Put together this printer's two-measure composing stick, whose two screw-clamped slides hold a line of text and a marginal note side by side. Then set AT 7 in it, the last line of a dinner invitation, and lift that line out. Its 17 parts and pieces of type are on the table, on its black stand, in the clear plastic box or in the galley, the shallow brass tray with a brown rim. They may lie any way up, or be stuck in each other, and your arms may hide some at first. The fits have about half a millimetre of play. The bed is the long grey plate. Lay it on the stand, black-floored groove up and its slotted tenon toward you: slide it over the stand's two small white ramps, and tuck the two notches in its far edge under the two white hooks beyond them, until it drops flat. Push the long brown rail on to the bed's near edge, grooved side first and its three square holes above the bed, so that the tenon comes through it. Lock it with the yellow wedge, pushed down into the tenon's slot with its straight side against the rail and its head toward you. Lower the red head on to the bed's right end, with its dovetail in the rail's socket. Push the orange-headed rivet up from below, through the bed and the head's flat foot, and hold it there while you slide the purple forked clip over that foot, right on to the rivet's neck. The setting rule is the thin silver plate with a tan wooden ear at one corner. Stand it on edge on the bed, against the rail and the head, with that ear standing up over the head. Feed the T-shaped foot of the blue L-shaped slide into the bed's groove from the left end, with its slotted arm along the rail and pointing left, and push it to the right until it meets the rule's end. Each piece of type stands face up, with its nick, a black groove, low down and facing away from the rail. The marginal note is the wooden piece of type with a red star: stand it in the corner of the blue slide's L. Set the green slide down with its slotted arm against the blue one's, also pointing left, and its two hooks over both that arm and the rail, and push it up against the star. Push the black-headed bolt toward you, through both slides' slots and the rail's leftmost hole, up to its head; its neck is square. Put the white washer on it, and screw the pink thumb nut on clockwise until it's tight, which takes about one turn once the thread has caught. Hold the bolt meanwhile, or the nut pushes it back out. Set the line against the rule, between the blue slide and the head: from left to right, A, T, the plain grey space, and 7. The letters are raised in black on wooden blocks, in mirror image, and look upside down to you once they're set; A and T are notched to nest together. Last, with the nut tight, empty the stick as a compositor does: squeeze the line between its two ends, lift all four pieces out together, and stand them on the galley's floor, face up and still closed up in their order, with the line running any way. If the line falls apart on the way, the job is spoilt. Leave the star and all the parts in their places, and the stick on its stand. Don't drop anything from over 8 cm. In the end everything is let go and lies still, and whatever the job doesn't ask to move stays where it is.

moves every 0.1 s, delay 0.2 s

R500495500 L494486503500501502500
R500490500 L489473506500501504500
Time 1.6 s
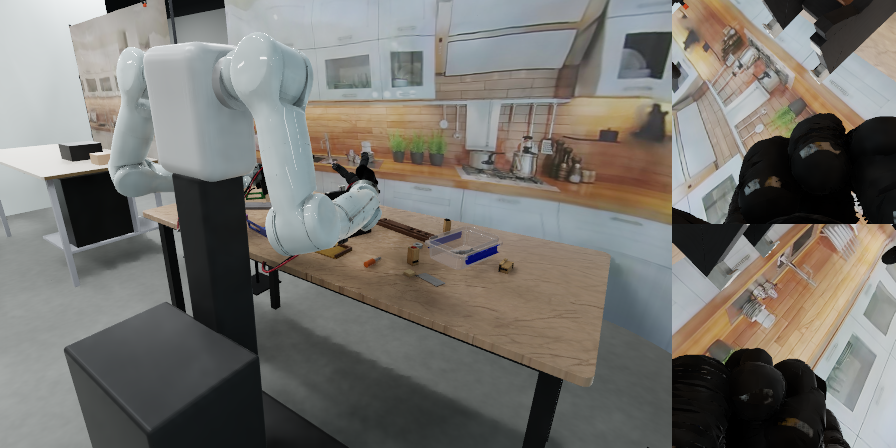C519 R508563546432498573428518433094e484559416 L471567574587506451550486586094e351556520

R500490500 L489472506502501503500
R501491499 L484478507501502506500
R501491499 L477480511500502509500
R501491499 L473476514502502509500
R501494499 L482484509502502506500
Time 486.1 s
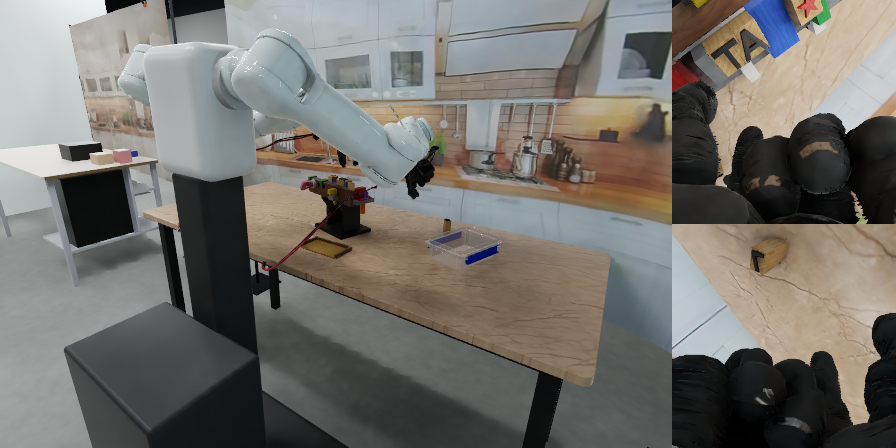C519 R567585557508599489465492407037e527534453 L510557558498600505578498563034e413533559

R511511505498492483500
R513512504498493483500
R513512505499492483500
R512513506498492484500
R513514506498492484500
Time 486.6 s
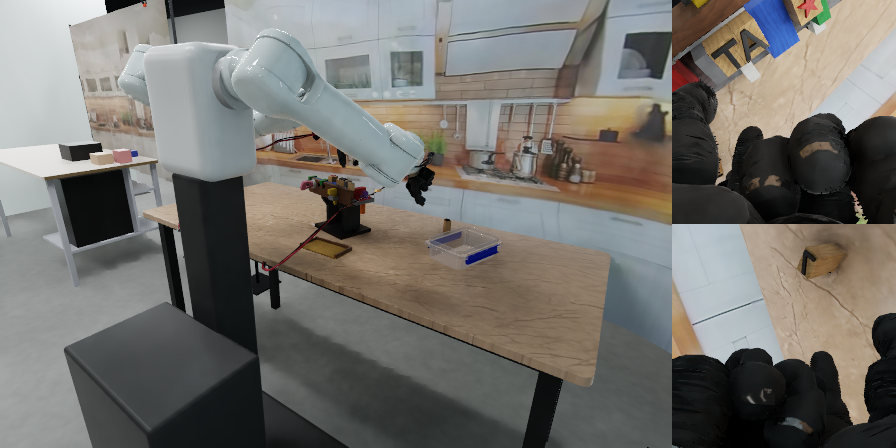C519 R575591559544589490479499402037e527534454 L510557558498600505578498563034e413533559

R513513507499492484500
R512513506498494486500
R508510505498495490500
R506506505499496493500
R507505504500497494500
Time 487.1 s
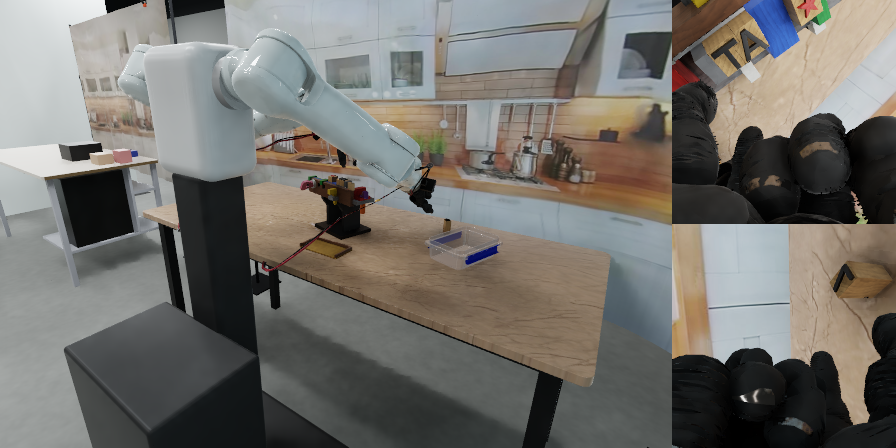C519 R581597562564576494490500400037e526534456 L510557558498600505578498563034e413533559

R506505504500498494500
R505504504500498495500
R504504505500498496500
R505503504500498495500
R504503504500498495500
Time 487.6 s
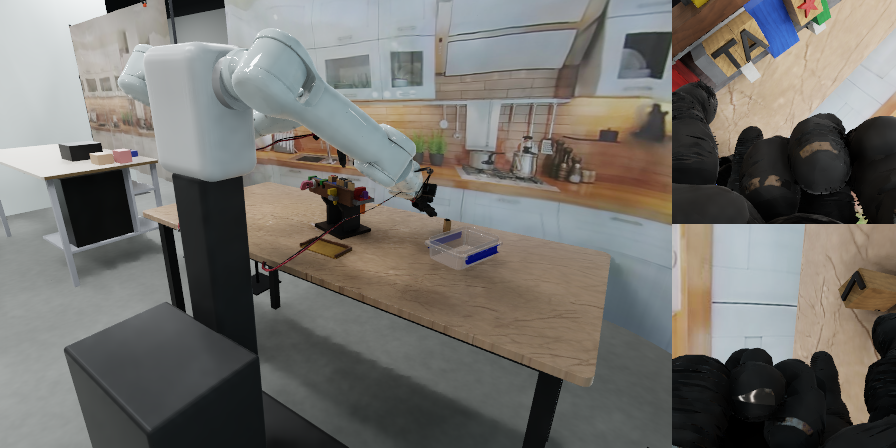C519 R584600563572569496494500400037e525535459 L510557558498600505578498563034e413533559

R502502503
R500500502
R499498502
R499498502
R499498502
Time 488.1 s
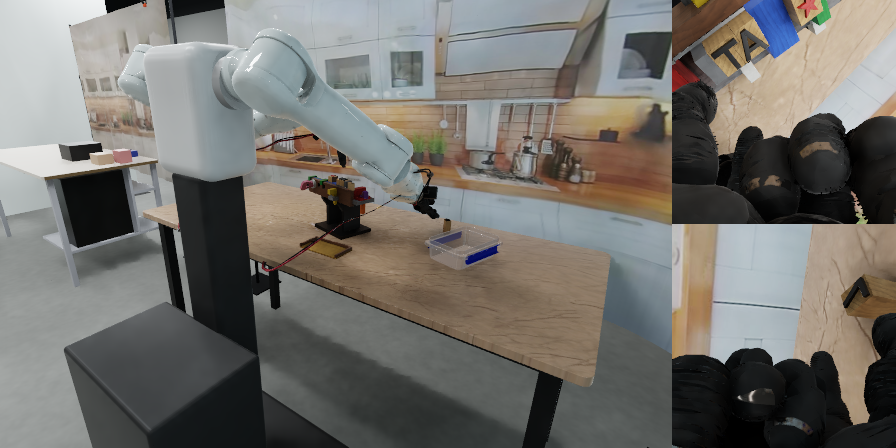C519 R585601564575566497496500400037e524535461 L510557558498600505578498563034e413533559

R499498502
R499498502
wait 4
R508508500499499501500
R514515500
R515514497
R511511498
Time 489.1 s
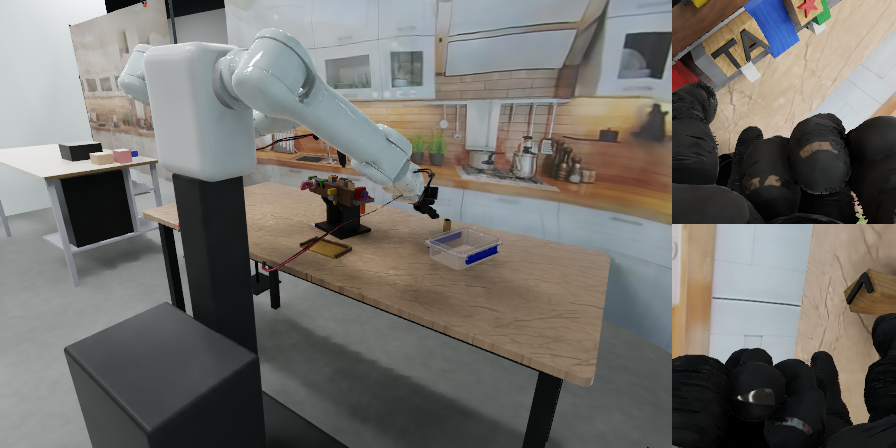C519 R588603564574567498497500400037e523535464 L510557558498600505578498563034e413533559

R510509499
R509508499
R506506499
R505505499
R505505500
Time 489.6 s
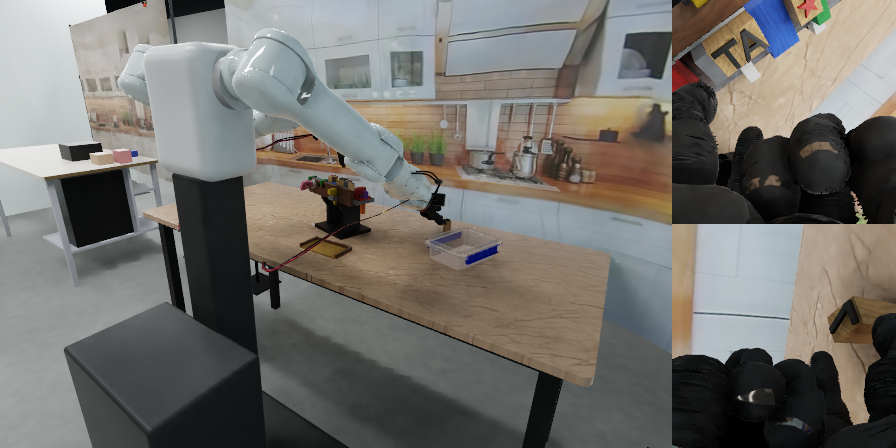C519 R592608564574567498497500400037e519535471 L510557558498600505578498563034e413533559

R506505499
R505505499
R505505499
R503503499499500500493
R502501499499500500493
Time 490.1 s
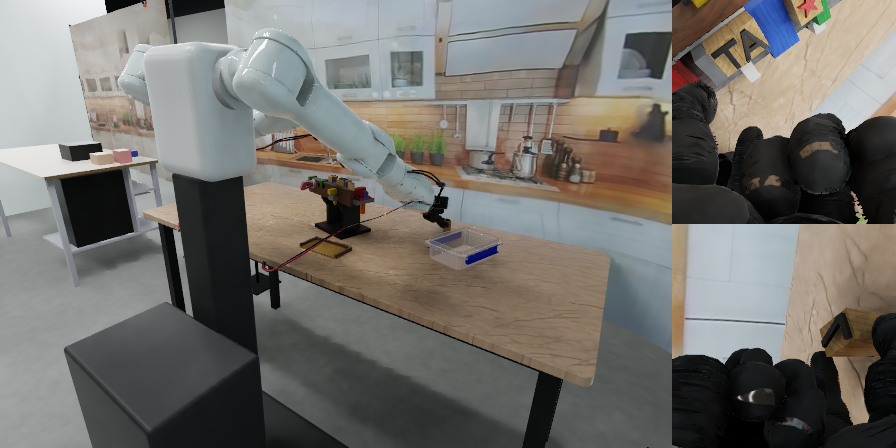C519 R595610564574567498498500400037e515534478 L510557558498600505578498563034e413533559

hold
hold
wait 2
R501501500500500500493
R501501500500500500493
hold
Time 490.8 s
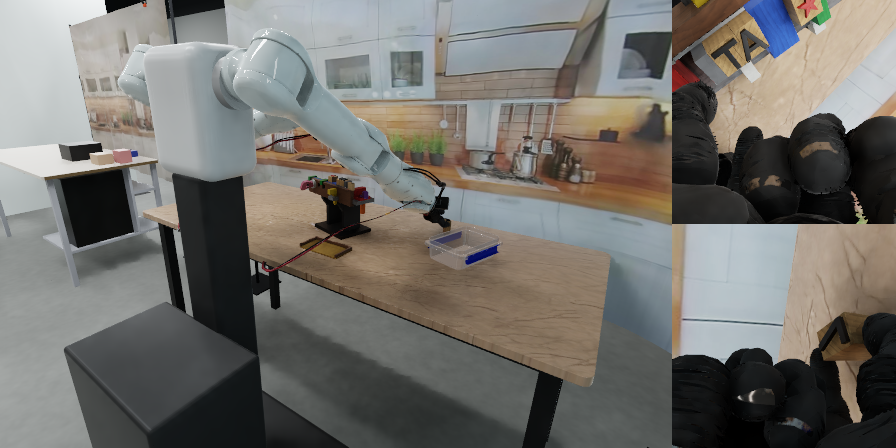C519 R595610563574567498498499400024e513533482 L510557558498600505578498563034e413533559

hold
hold
hold
R500500501500500500480
R500500501500500500480
R500501501500500500482
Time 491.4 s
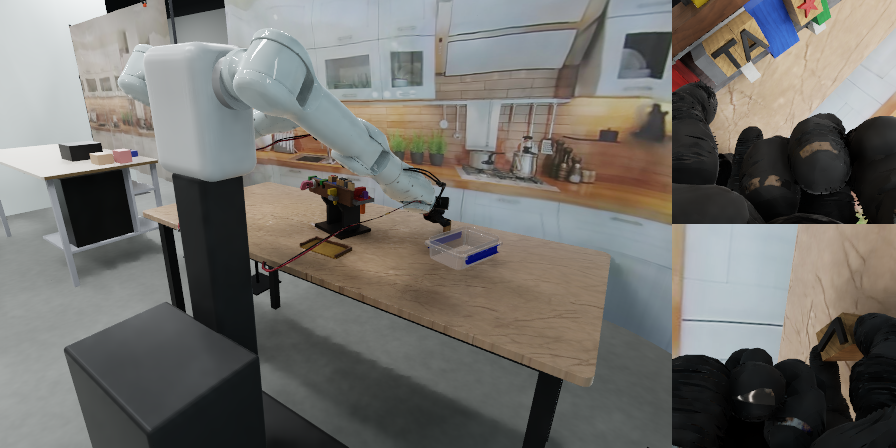C519 R595610563574567498498499400023e514533481 L510557558498600505578498563034e413533559

R501500501500500500482
R501500500500500500482
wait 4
R500493499
R499490498
R496484496
R495480496
R495475497
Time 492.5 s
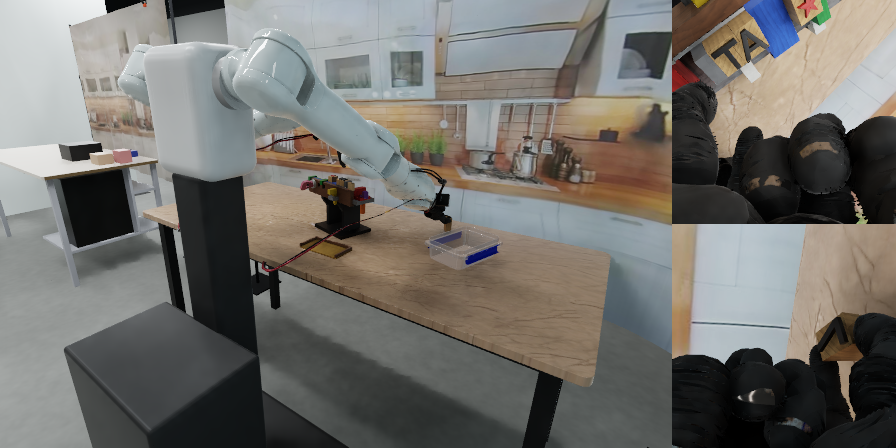C519 R595606563575566497497499400023e520534472 L510557558498600505578498563034e413533559

R497485498
R498496500
R499501499
hold
hold
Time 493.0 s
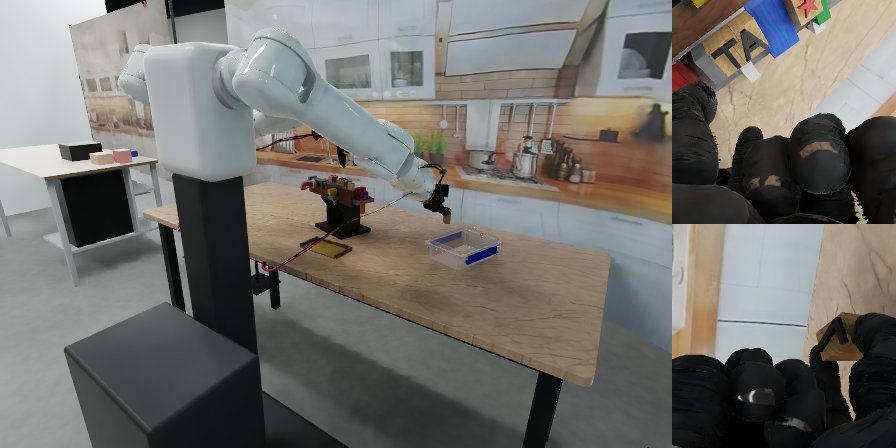C519 R593600562575567498498499400023e525533462 L510557558498600505578498563034e413533559

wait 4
R489501490500504500490
R478501480500509500490
R479502486500505501490
R478502487501506501490
R478500480501511500490
R475503483501509501490
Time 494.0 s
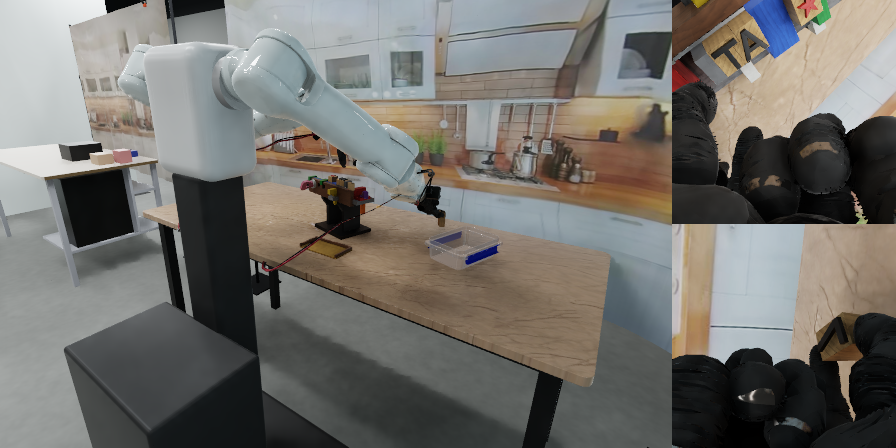C519 R587599555574566488485499401023e526535455 L510557558498600505578498563034e413533559

R479505487501507501490
R484505489501506500490
R486505490500504500490
R488504492500503500490
R492503494501503500490
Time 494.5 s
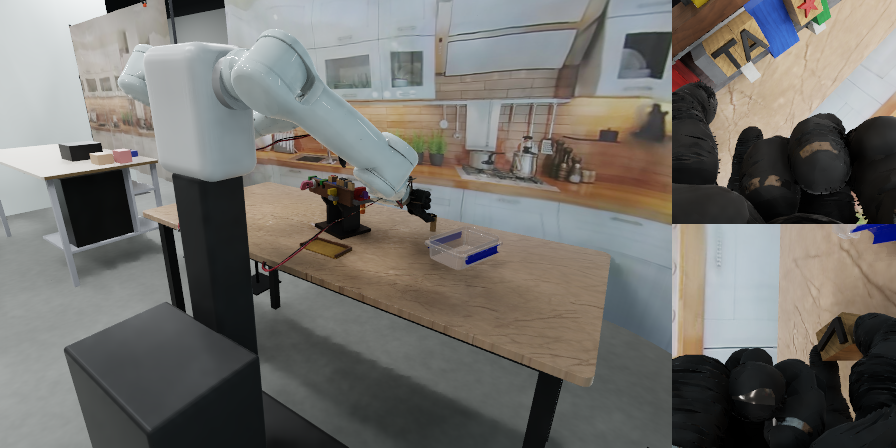C519 R577602547571567479472500404023e524538449 L510557558498600505578498563034e413533559

R496505498
R498507500
R499508501
R498508501
R498508500
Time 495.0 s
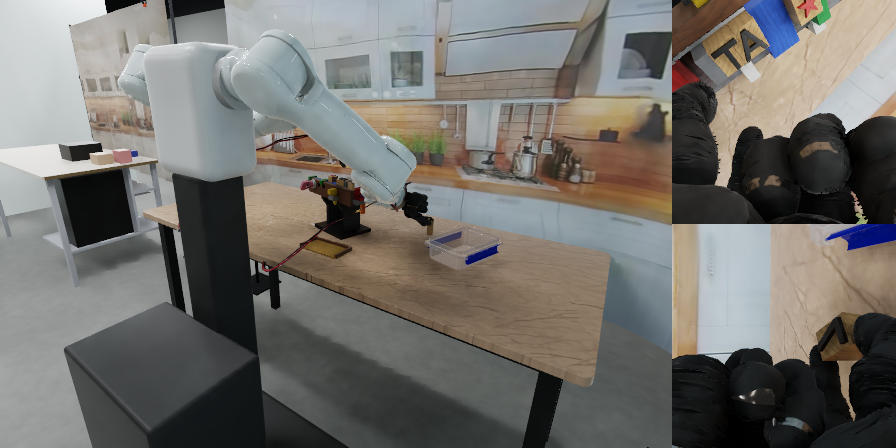C519 R575604545571567477469501405023e523540449 L510557558498600505578498563034e413533559

R498507501
R498505501
R498502501
R498501501
R499501501
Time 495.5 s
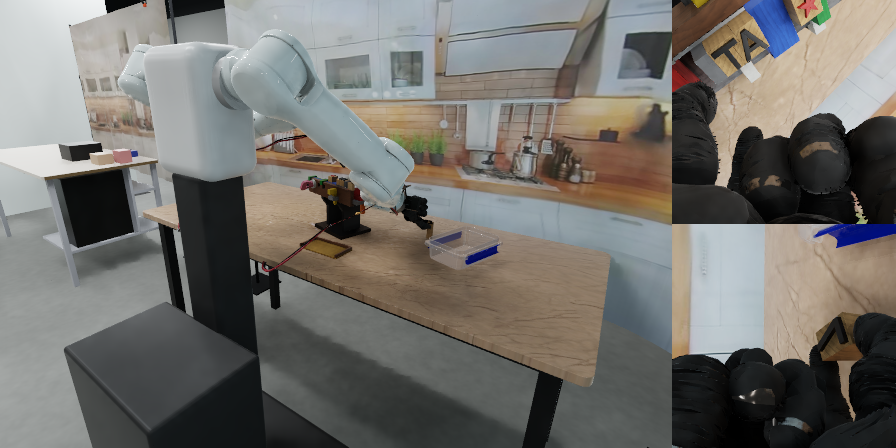C519 R575606545571567477469501405023e522541449 L510557558498600505578498563034e413533559

hold
R499501501
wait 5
R499503501
R499506501
R499507500
R500506499499500501490
R500505500
R500504500
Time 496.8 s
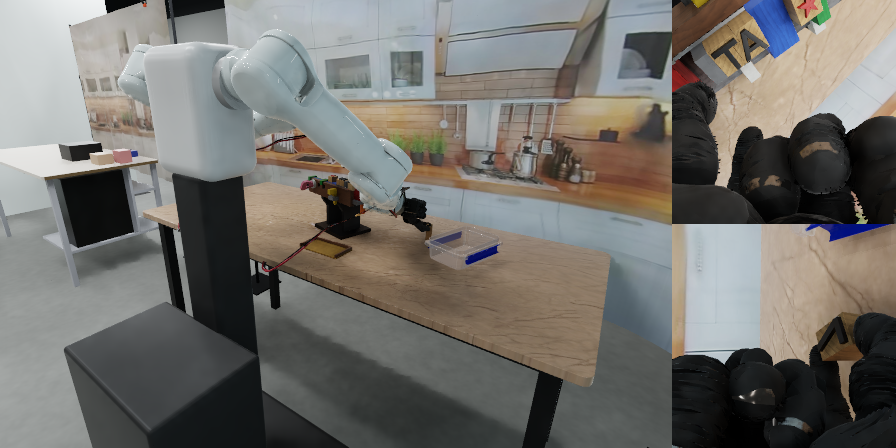C519 R575609546571567477469500405023e522541450 L510557558498600505578498563034e413533559

R500503501
hold
hold
hold
hold
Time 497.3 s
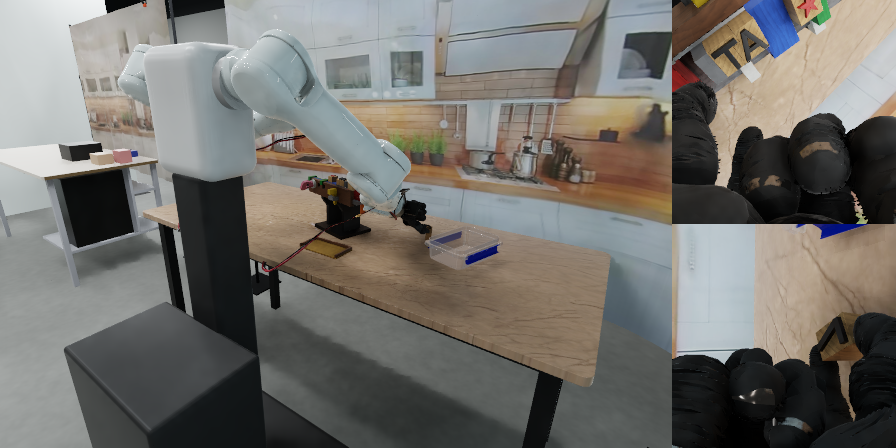C519 R575610546570567477469500405023e521542451 L510557558498600505578498563034e413533559

R502498500500500500524
R503497499500500500524
R504495498500500500515
R505495498
R505495499502500507500
R504496499504500514500
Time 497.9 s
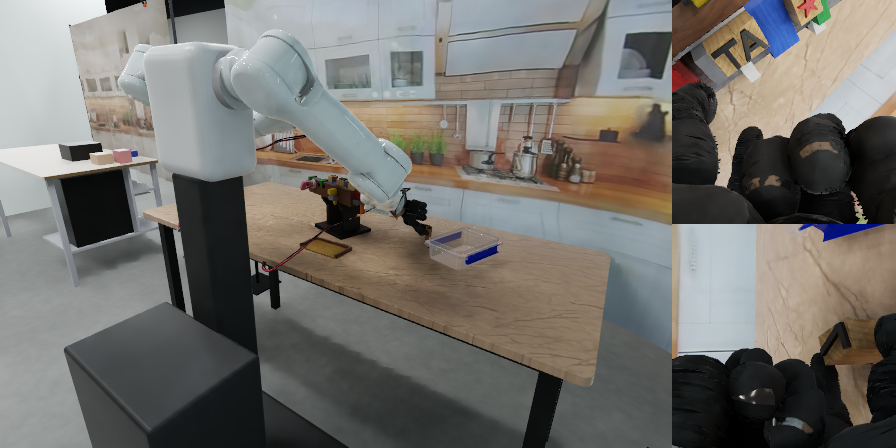C519 R575610545569569478470499405039e523541449 L510557558498600505578498563034e413533559

R507493499506501515500
R506494498506501515500
R506495498505500516500
R506495498505500516500
R508495498505501515500
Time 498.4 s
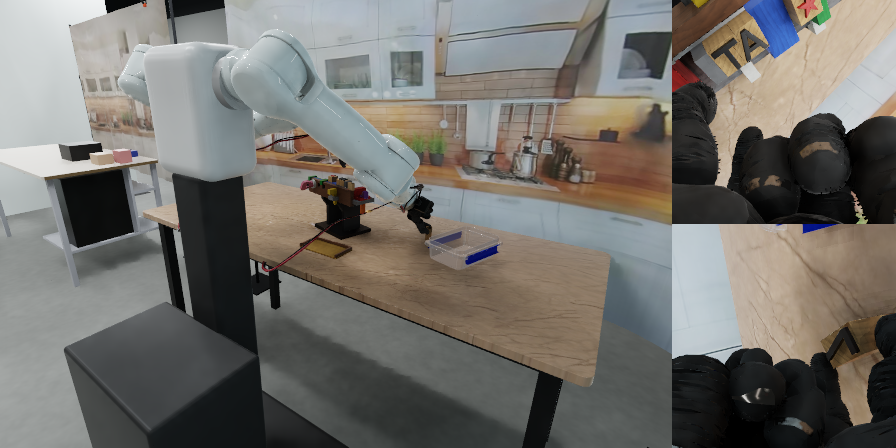C519 R575609545547587484471499404040e525538446 L510557558498600505578498563034e413533559

R508496497505501515500
R507496497505501516500
R508496497505501516500
R508496498506502515500
R507496497505502516500
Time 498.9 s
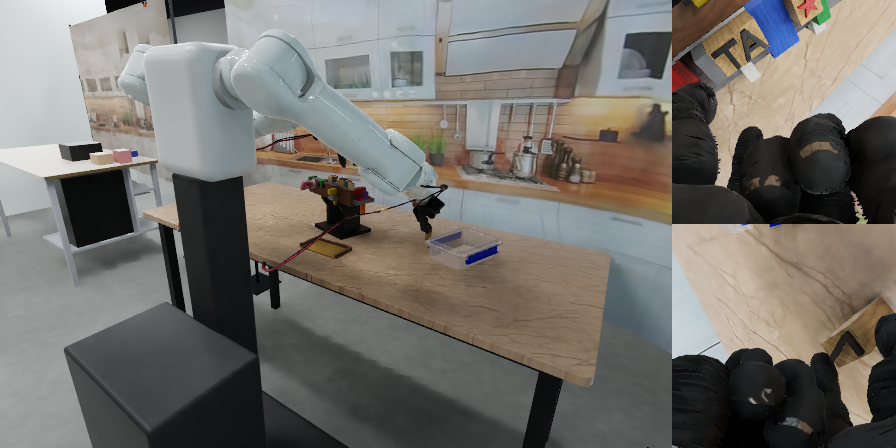C519 R576608545516599494471499404040e527535445 L510557558498600505578498563034e413533559

R506497498505501516500
R506496500506501516500
R505497499505501516500
R505497499505501516500
R505497501503501509500
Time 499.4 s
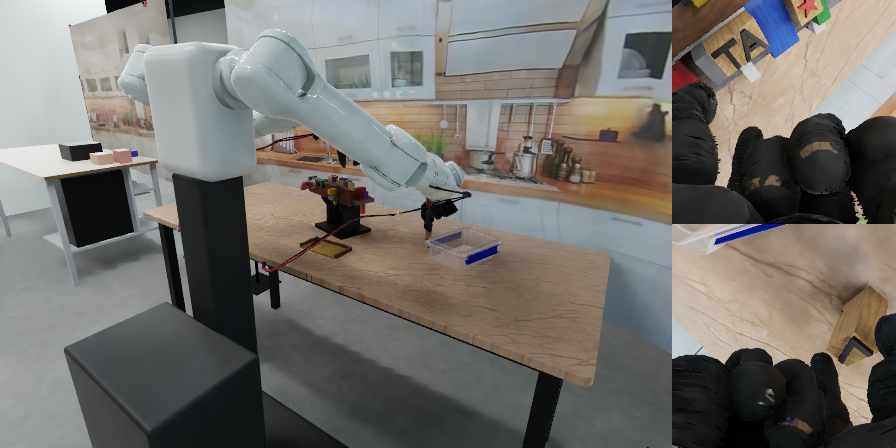C519 R577608544488599502471499404040e528534449 L510557558498600505578498563034e413533559

R504498501
R500498502
hold
hold
R498501501500500500495
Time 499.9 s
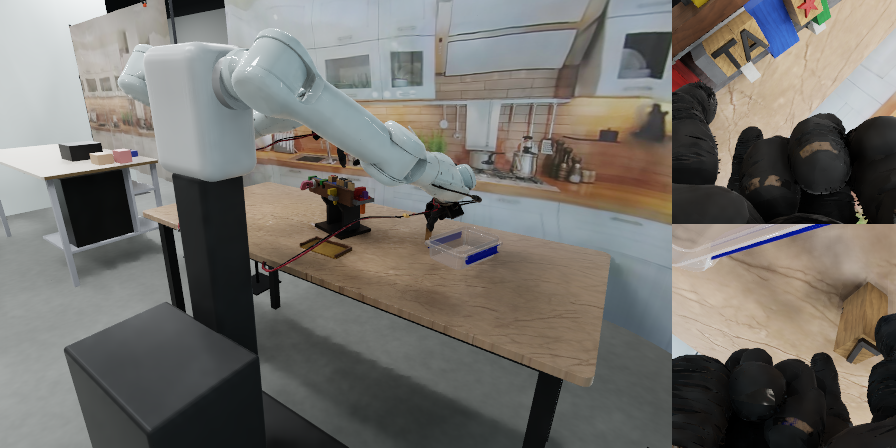C519 R579607544480598505470499405040e528533453 L510557558498600505578498563034e413533559

R496502503500500501495
R494504503
R494505502500501500500
R497504501
R496503501
R496504502500501501500
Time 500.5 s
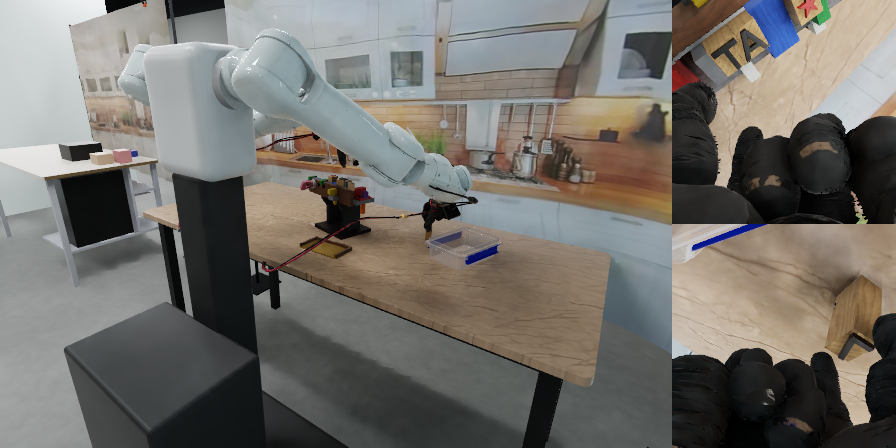C519 R576609545480598505470499405038e527534453 L510557558498600505578498563034e413533559

R496504501
R499502500500500500493
R501501499500500500493
hold
hold
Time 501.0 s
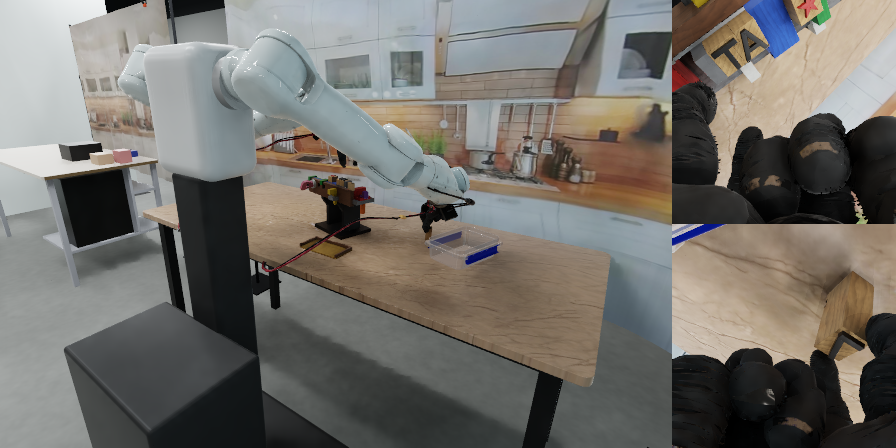C519 R575609546479598505469499405030e527534453 L510557558498600505578498563034e413533559

hold
hold
R500500500500500500493
R500500500500500500493
hold
hold
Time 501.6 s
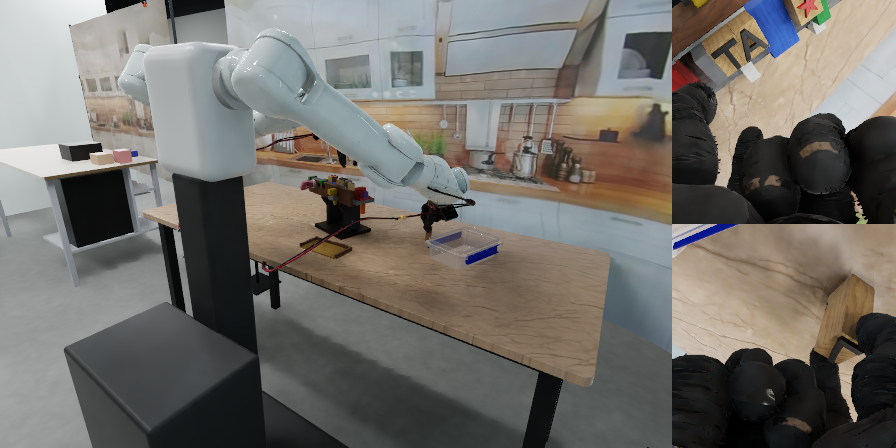C519 R575609546479598505469499405024e527534453 L510557558498600505578498563034e413533559

hold
hold
R500500500500500500480
R500500500500500500480
R500500500500500500482
R500500500500500500482
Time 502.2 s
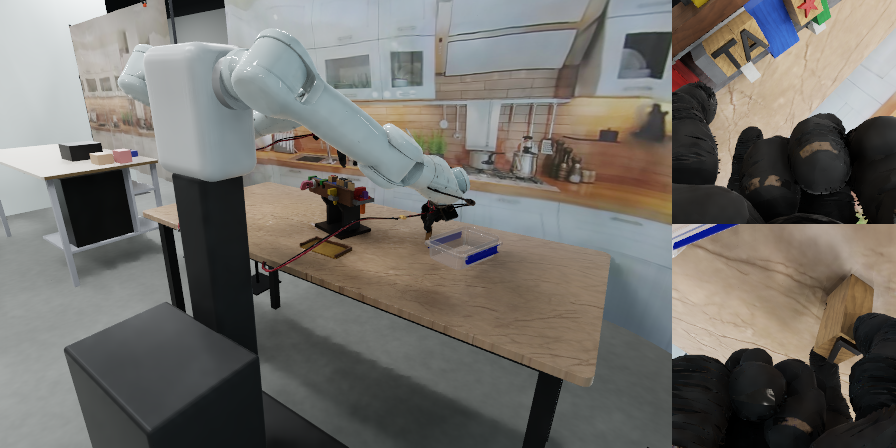C519 R575609546479598505469499405023e527534453 L510557558498600505578498563034e413533559

R500500500500500500482
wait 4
R500491500
R500483500
R501478499
R501478498
R501487498
R501496499
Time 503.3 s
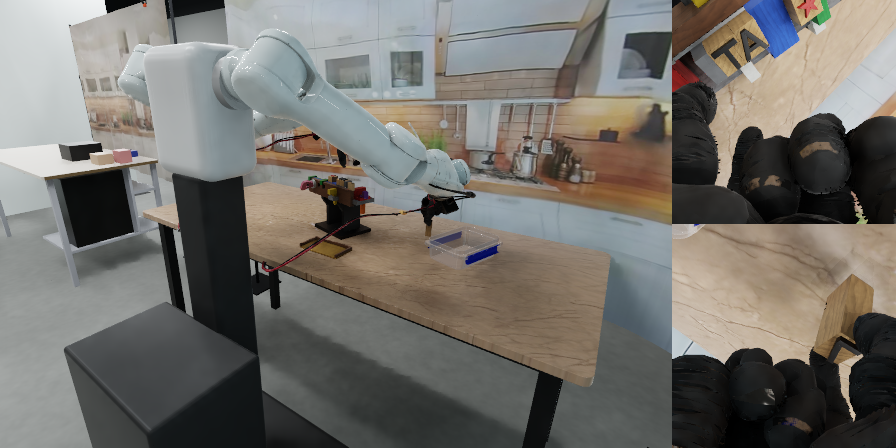C519 R575602546479598505469498405023e528533450 L510557558498600505578498563034e413533559

hold
hold
hold
hold
hold
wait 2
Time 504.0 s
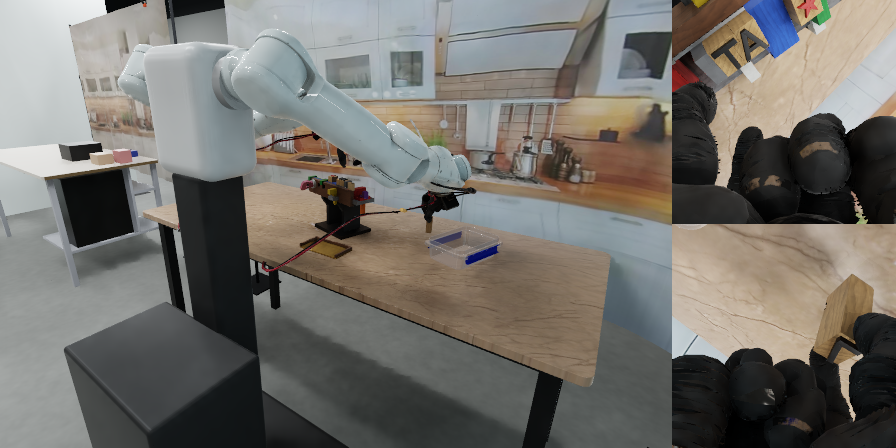C519 R575600546479598506468499405023e529533446 L510557557499600504578498563034e411534559

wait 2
R490489501501503500490 L497497500494499496500
R480478502501506500490 L494494501488498493500
R480480502501503500490 L493495505489497494500
R479481502501504500490 L494497504490497495500
R477478502501507500490 L495497502489498494500e485501506
R473474504501506501490 L495496503489497494500e483501507
R473474503501507501490 L494496506490497495506
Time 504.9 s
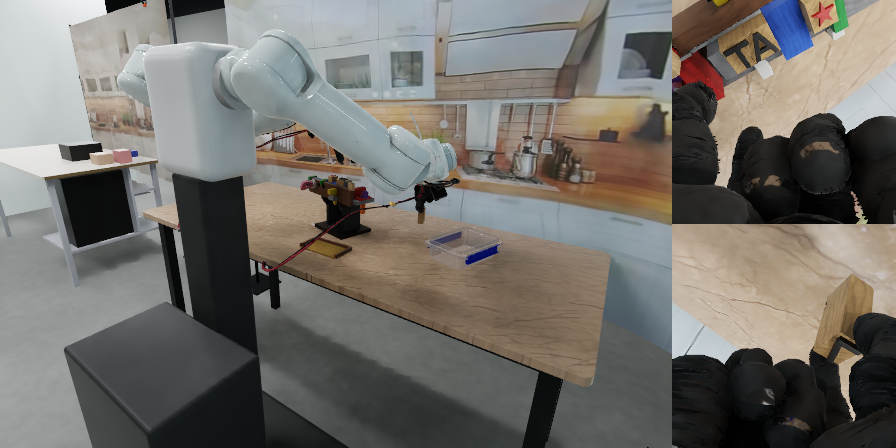C519 R564589547479597509457499410023e528534438 L507555557511598483576503565034e405537560

R474473503501509500490 L495496504489497494506
R473474503501508500490 L494497504488497494500
R471475504502508501490 L494498503488497494509
R471476504502509501490 L495498504489497494509
R470476504502509500490 L495498503488497494500e485506499
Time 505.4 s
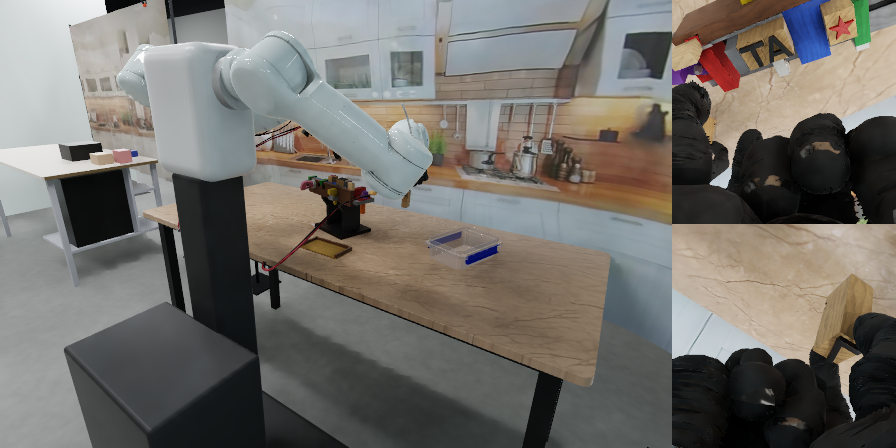C519 R551576548480597514442500418023e527535433 L505553559522591464574508567045e398540560

R469477506502508500490 L495498503488497494509e485506499
R467478506502508501490 L494498505489497494508
R467479506501508501490 L495498503489497494500
R465479507502507501490 L495498503489497494515
R465479508502507501490 L495498502488498494514
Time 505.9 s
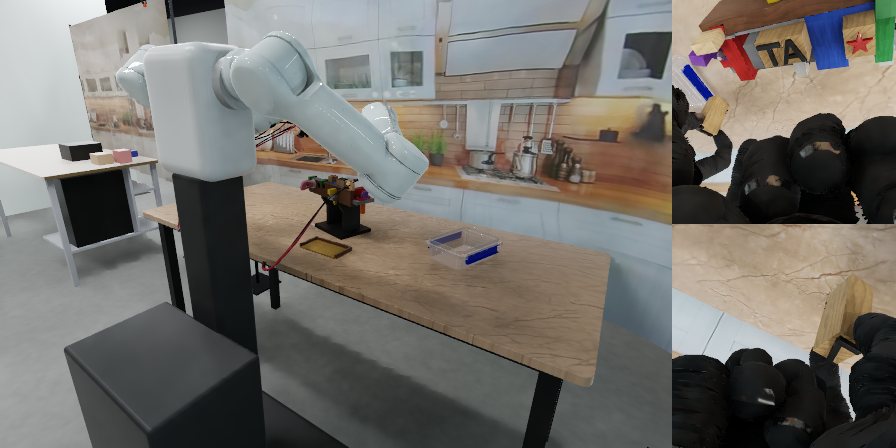C519 R537565549482597519428500430023e526537437 L503551559534578447572514568058e392544557

R465481507502507501490 L495498503488498495506
R463482508502506501490 L495499504488497495500
R463486507501505501490 L495499504489497494500
R467488507502504500490 L495499503490498495500
R476491505 L496500502493498497500
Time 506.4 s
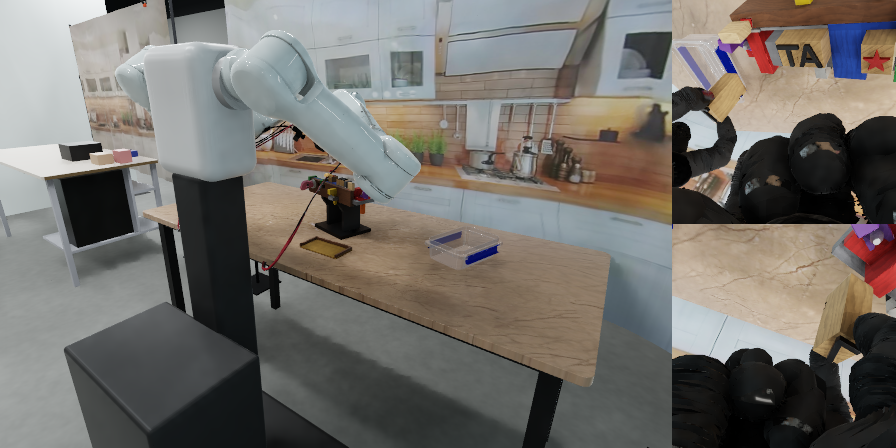C519 R520557551484596522419500441023e524539445 L501549560544561434572521567068e387548553

R485503504501500500490 L497499502493498497500
R493511503 L497498500492498496500
R495515501 L497499502493498496500
R496514500499501501490 L497500501494499497500
R497511501 L498500501495499498500
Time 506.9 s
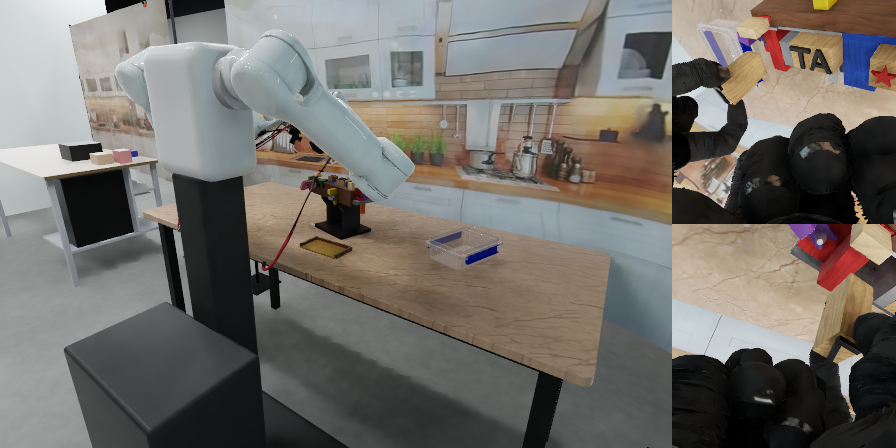C519 R515559552485596524419502442023e522541449 L500548561549550429571524566068e385551550

R497509501 L498500501496499498500
R498505501 L497498501493499497500
R499502501 L495497502490498495500
L495497503490497495500
L496499502492498496500
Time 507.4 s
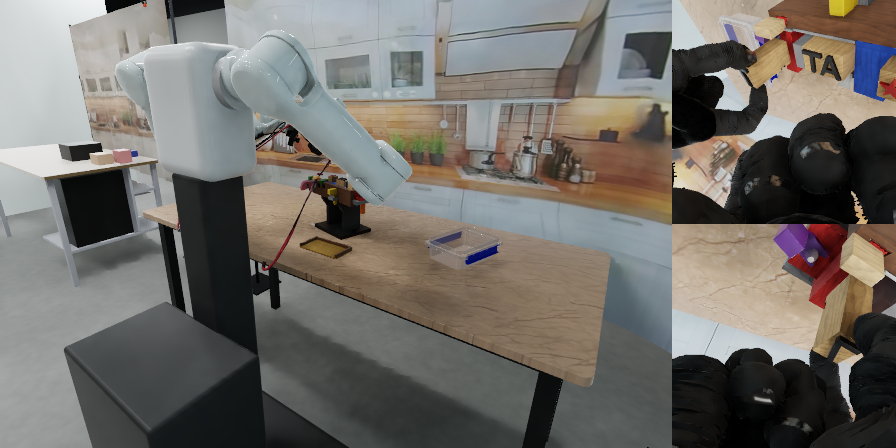C519 R514562552484596523418500442023e521542449 L498546561553538424572527564068e384553546

L498500502496499498500
L499501501
hold
hold
hold
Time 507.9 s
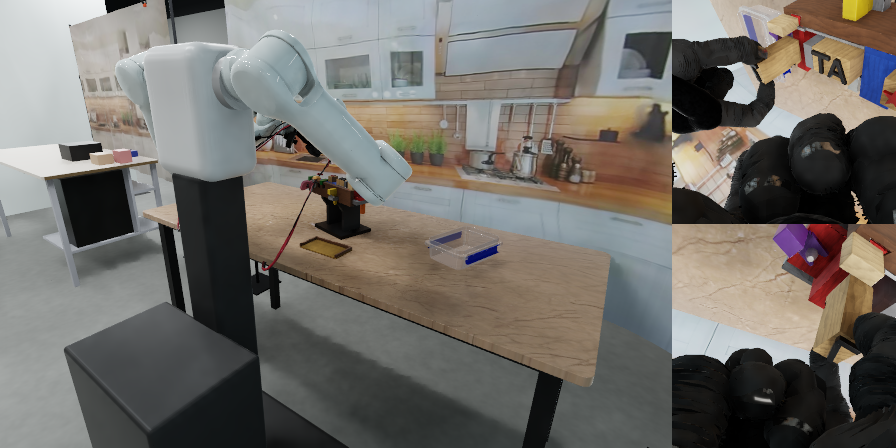C519 R514563552484596523418501442023e521542449 L497546561556531423572529564068e382555544

hold
R498501501
R496503502501501499490
R494504502
R493505501
R496504501
R497503501e493507500
R498502500e492508500
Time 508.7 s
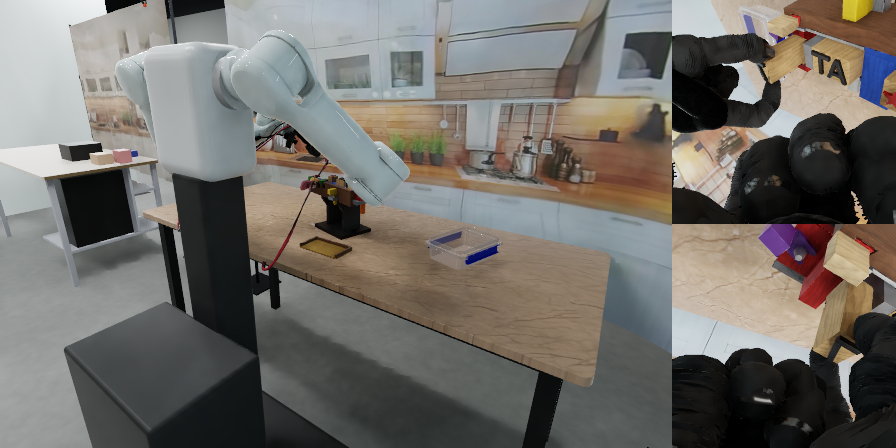C519 R512564554485596525418502443023e520543450 L497546561556531423571529564068e382555544

R498502500
R499501500
R499501500
R499501501
R499501501
